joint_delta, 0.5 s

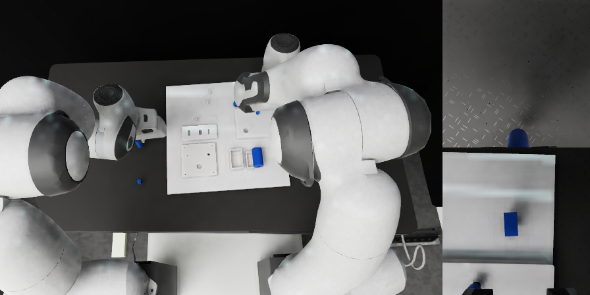R joints 11 25 -6 -129 4 154 44, 539 -207 87, 1 -1 -100, 6 -100 1, 30. L joints 4 18 -6 -149 7 166 32, 428 222 58, -2 0 -100, 7 -100 0, 15. Camera 15 -39 1057, 35 0 -94, -4 -100 -1

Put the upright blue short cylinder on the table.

R500523509520502496506501 L499518503516512509508485
